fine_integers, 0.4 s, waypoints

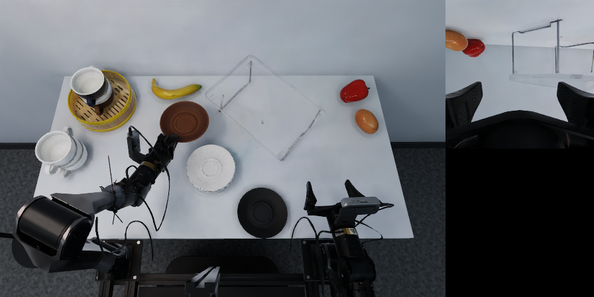R 180 -292 144, 95 2 -31, -4 100 -4, 100. L 335 149 114, 84 -37 -39, -36 16 -92, 4. Camera -6 -1 881, 37 0 -93, 0 -100 0
17959,-29154,14401,-622,18868,-126,9969,33482,14893,11366,-12061,18494,-12213,385

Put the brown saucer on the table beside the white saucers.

17962,-29162,14414,-632,18863,-139,9980,34255,15612,6310,-12599,18870,-11604,0
